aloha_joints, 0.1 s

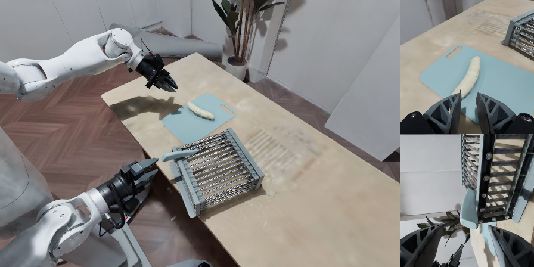R joints -140 -67 67 -129 98 -23 7, 302 -101 130, 97 15 -18, -19 5 -98, 54. L joints 64 -57 -75 -79 -4 32 -58, 553 175 115, 47 -62 -62, -79 -61 0, 17. Camera 216 -444 679, 38 50 -78, 79 -61 0
[1.117, -0.992, -1.306, -1.379, -0.075, 0.557, -1.007, 0.19, -2.439, -1.171, 1.174, -2.249, 1.707, -0.397, 0.131, 0.61]

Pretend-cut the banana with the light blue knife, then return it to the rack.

[1.117, -0.992, -1.306, -1.379, -0.075, 0.557, -1.007, 0.18, -2.508, -1.150, 1.180, -2.273, 1.706, -0.404, 0.167, 0.62]
